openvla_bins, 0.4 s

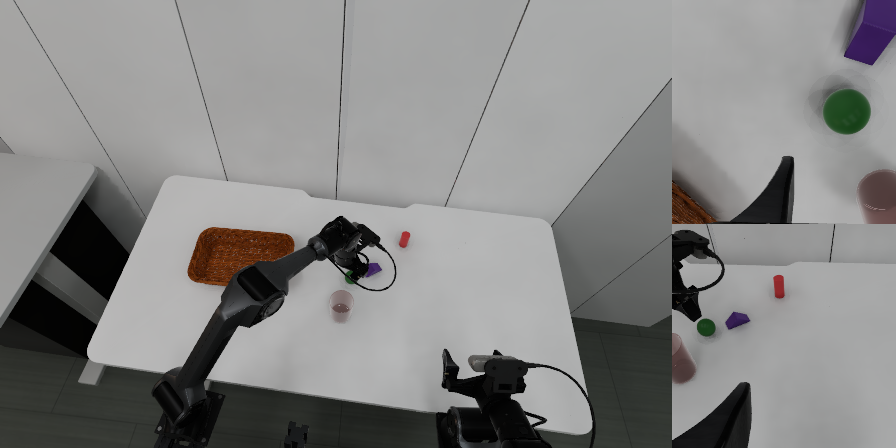R 275 269 784, -5 -42 91, 100 5 8, 100. L 30 123 1096, 6 48 88, 72 59 -37, 76. Camera 1079, 2 -56 -83

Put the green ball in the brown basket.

128 128 128 128 128 128 255 138 138 147 128 128 128 195
